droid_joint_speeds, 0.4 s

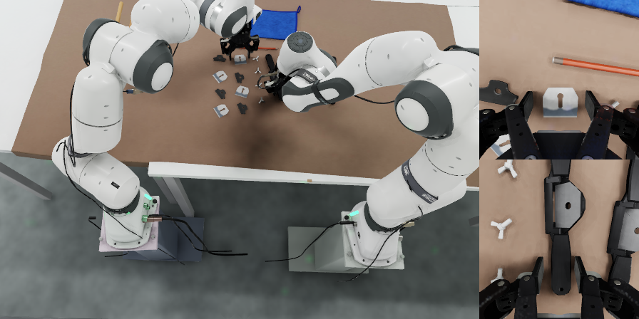R joints 17 8 20 -137 -17 154 35, 425 -83 15, 18 5 -98, 30 -95 0, 40. L joints -36 30 -2 -98 2 129 -44, 572 76 8, 0 0 -100, 20 -98 0, 68. Camera -299 25 1114, 37 2 -93, 7 -100 1

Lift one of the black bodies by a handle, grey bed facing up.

[0.00, -0.01, 0.00, -0.01, 0.00, 0.02, 0.03, 0.59, 0.00, 0.01, 0.00, 0.01, 0.00, -0.01, -0.01, 0.22]
